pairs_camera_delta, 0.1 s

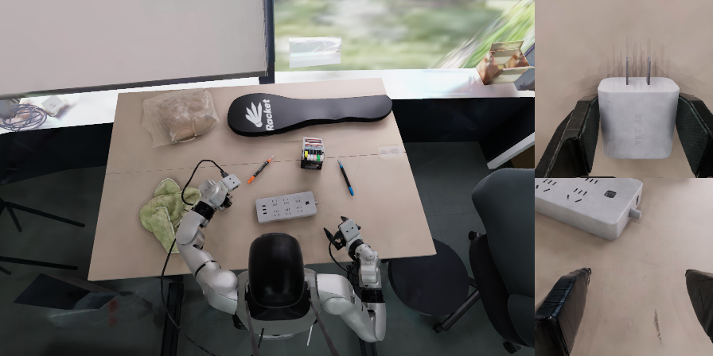R 233 163 1035, -45 -48 75, 83 -53 16, 70. L -159 82 1111, 15 28 95, 65 69 -31, 48. Camera 1066, -2 -39 -92

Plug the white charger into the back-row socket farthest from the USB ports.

R: position x=-5 y=-8 z=-10 rotation rx=+3.3 ry=-0.8 rz=+0.7 grip=-13 | L: position x=+4 y=-5 z=-14 rotation rx=-0.9 ry=+0.9 rz=-1.3 grip=-44
